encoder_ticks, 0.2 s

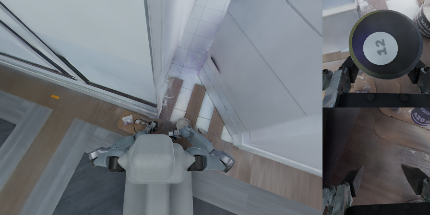R joints -70 40 -10 109 -15 -21 -50, 203 -104 127, -2 48 -88, 100 5 0, 70. L joints 63 -46 29 -116 -46 33 -32, 311 33 179, 51 -36 -79, -57 -82 0, 63. Camera 37 -33 1549, 32 0 -95, 0 -100 -1
1251,2506,1935,3285,1878,1814,1478,70,2762,1527,2373,724,1521,2427,1682,63

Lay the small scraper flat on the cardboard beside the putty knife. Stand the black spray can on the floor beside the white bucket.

1205,2449,1981,3298,1911,1853,1488,70,2736,1460,2395,748,1533,2467,1661,23
